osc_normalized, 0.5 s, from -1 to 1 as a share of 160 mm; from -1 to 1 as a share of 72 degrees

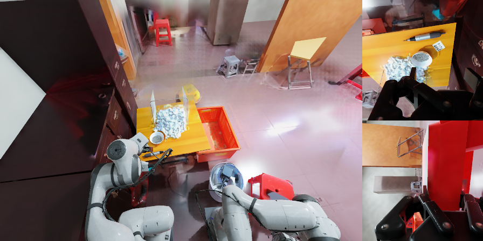R 82 -701 263, 86 -49 -14, -14 4 -99, 51. L 346 259 781, 47 0 -88, 3 100 2, 89. Camera -66 28 1544, 63 -2 -78, -6 -100 -3

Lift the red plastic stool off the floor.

[0.357, -0.187, 0.656, -0.105, 0.268, 0.464, 0.74, 0.000, 0.000, 0.000, 0.000, 0.000, 0.000, -1.00]
